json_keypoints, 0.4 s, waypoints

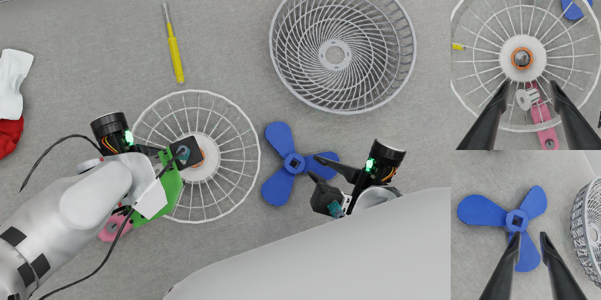R 239 -125 54, 72 38 -58, 68 -55 48, 20. L 291 62 105, 13 -51 -85, -99 -8 -10, 41. Camera 159 37 797, 19 -6 -98, -32 -95 0
{"right": {"points": [153.0, -171.2, 124.0, 225.2, -114.4, 44.2, 252.8, -136.6, 63.6]}, "left": {"points": [276.0, 122.5, 207.2, 261.3, 59.4, 101.7, 321.7, 64.1, 108.0]}}

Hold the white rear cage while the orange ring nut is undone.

{"right": {"points": [216.3, -126.9, 187.2, 284.8, -65.3, 107.8, 309.5, -95.6, 115.5]}, "left": {"points": [291.0, 120.5, 203.1, 271.5, 60.9, 96.3, 332.3, 61.9, 102.1]}}
